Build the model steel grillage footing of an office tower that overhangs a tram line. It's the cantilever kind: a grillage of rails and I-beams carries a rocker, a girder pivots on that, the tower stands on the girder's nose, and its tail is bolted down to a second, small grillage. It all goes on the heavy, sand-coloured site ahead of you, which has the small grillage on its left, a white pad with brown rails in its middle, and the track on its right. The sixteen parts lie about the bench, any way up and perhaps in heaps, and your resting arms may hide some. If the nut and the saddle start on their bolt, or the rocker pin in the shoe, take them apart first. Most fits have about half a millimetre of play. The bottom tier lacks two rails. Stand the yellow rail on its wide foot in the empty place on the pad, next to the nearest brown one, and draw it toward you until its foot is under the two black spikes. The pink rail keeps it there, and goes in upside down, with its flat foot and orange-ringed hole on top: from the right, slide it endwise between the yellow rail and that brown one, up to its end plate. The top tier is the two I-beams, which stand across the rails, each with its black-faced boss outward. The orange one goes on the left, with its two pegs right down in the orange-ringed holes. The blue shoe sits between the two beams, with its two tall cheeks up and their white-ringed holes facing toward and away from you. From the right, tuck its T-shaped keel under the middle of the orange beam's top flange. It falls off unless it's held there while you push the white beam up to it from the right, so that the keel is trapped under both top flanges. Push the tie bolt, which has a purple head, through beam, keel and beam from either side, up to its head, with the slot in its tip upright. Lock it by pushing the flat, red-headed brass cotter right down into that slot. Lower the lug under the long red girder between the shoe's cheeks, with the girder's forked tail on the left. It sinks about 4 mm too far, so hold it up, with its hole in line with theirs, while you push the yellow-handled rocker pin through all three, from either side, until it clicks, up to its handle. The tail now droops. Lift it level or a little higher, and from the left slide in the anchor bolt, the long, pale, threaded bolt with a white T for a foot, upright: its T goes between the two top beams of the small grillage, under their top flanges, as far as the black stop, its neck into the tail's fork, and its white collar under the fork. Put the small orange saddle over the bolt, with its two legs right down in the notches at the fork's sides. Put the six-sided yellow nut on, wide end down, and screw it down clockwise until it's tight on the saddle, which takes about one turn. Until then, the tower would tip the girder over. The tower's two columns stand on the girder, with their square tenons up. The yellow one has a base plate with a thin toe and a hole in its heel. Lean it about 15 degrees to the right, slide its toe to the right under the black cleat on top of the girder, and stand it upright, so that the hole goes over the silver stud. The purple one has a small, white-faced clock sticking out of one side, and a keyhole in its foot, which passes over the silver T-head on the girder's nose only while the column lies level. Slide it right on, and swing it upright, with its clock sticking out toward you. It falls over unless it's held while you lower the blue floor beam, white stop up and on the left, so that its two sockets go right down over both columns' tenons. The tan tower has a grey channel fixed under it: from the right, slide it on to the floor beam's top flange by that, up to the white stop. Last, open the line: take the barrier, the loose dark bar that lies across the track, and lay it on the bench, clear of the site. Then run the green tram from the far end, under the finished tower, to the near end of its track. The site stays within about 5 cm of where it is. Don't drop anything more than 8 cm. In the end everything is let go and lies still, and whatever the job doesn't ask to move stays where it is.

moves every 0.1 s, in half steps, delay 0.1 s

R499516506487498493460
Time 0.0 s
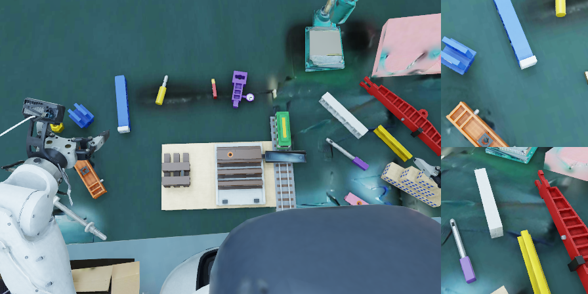C575 R617702310458526587590499543121e615678183 L421698321517558580598500480120e432692200

R501532512476494483460
R496536516472492481460e566454523
R496538516470494481478e565450529
R495544512468492479490
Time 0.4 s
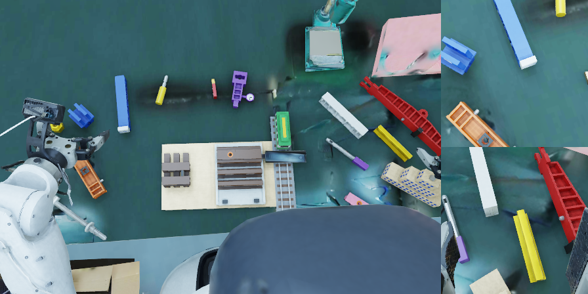C575 R618708313460545580589497546073e622674187 L421698321517558580598500480120e432692200

R495538514470492481500
R498536516472492481500
R500538516472492481500
R500538516470494481500
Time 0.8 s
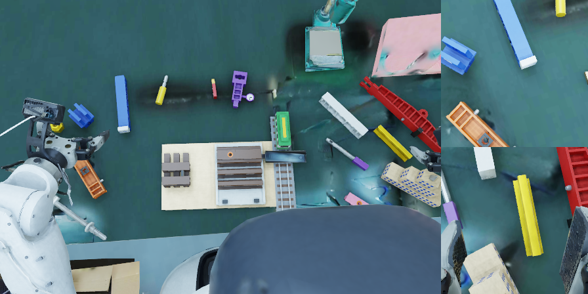C575 R617717315464567565586495552068e632666196 L421698321517558580598500480120e432692200

R500536516470494481500
R500536516472492481500
R502536516472492479500
R504536519472494479500
